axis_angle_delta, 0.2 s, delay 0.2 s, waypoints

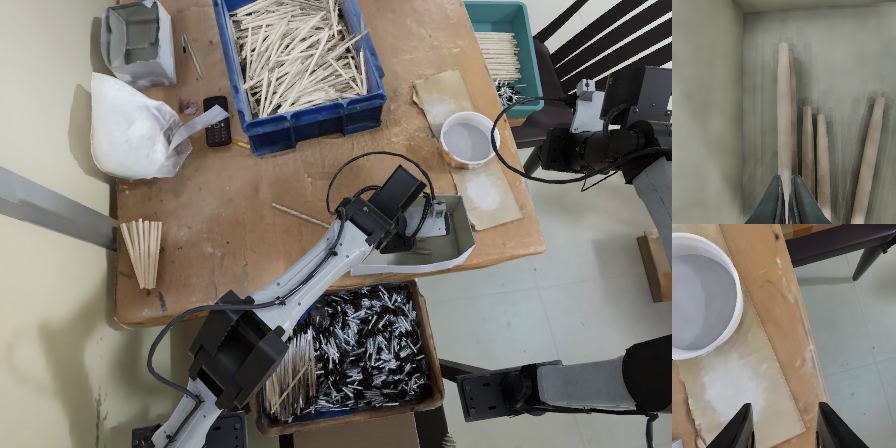R 406 -418 167, 44 -11 -89, -26 -97 -1, 32. L 338 -163 36, 11 -50 -86, -99 4 -15, 6. Camera 150 12 760, 29 -4 -96, -15 -99 0

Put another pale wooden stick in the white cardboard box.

right position: 0.0 0.0 0.0; rotation: 0.23 0.73 0.64 0.5; gripper: 3.2
left position: 0.2 0.0 0.5; rotation: 0.22 -0.73 0.65 0.5; gripper: 0.4
